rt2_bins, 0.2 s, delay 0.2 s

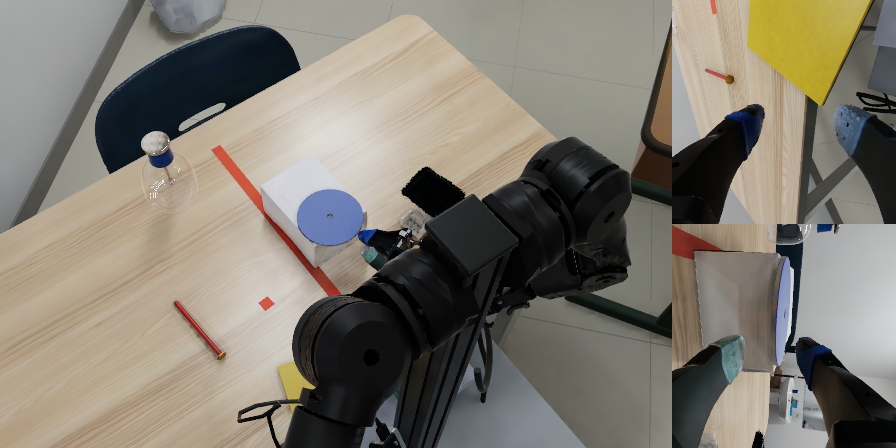R 252 -71 83, 93 35 -15, 14 5 99, 35. L 36 172 60, 73 -16 -67, -68 0 -74, 49. Camera -210 326 1150, 42 -31 -86, -59 -81 0

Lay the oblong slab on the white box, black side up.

0 128 128 128 128 128 128 159 127 125 121 134 120 117 122
